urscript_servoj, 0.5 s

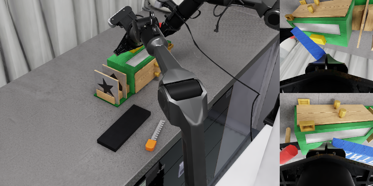R joints 10 105 -96 18 53 -4, 470 -174 150, 52 30 -80, -18 95 25, 0. L joints -32 113 -113 -3 44 -26, 470 -12 208, 63 -45 -64, 24 89 -38, 0. Camera -188 752 806, 49 -60 -63, -78 -63 0
servoj([0.1674, 1.8358, -1.6840, 0.3214, 0.9202, -0.0774]) # right
rq_move(255) # right
servoj([-0.5588, 1.9759, -1.9720, -0.0580, 0.7699, -0.4500]) # left
rq_move(255) # left

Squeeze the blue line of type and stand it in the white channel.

servoj([0.1199, 1.8542, -1.6936, 0.3722, 0.9055, -0.1599]) # right
servoj([-0.5786, 2.1138, -2.0679, -0.0531, 0.8446, -0.4824]) # left
